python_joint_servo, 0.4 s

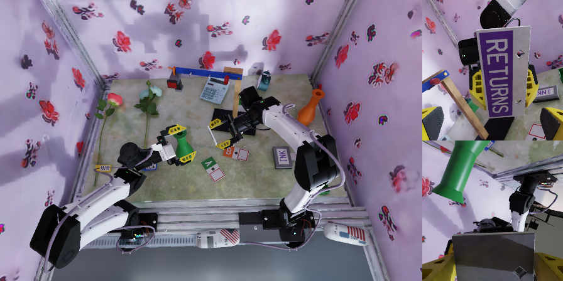R joints 24 94 77 -53 -67 84, 251 -31 229, -25 90 -37, -82 -40 -40, 61. L joints -32 54 19 46 40 22, 207 61 274, 33 -93 14, -80 -36 -48, 79. Camera -188 -22 942, 51 1 -86, -2 -100 -2
right.servo_j([0.415, 1.645, 1.337, -0.933, -1.173, 1.469])
right.gripper.move(0.061)
left.servo_j([-0.553, 0.943, 0.333, 0.802, 0.693, 0.387])
left.gripper.move(0.079)

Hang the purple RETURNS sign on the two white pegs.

right.servo_j([0.439, 1.653, 1.364, -0.810, -1.290, 1.554])
right.gripper.move(0.050)
left.servo_j([-0.559, 1.121, 0.317, 1.149, 0.725, 0.268])
left.gripper.move(0.080)
